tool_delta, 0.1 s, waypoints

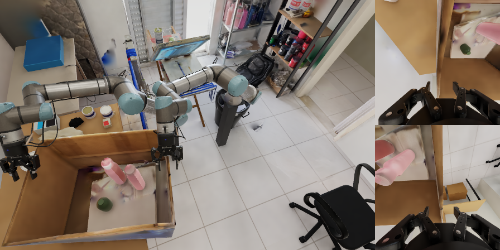R -87 835 335, 5 72 -70, 100 1 8, 73. L -695 812 282, 7 76 -64, 99 1 13, 67. Camera 1247, 0 82 57, 100 0 0

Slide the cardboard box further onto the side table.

R484499467500494500514 L483499464500494500521
